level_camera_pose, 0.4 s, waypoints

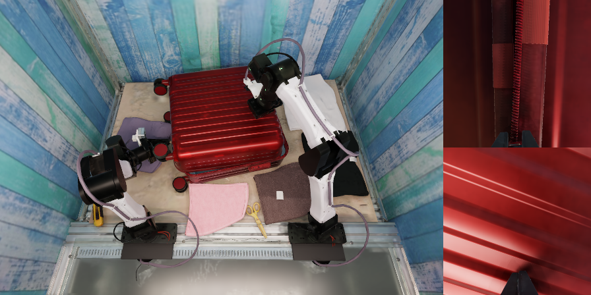R 120 705 540, -10 97 20, 88 -1 48, 0. L -236 823 496, 83 11 54, 13 -99 1, 8. Camera 947, -2 87 50, 100 2 0
R530676385490597520588499548000 L441706374583511554513401501008

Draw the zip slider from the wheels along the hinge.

R530678385490598518588500548000 L443705367588508548509400501000
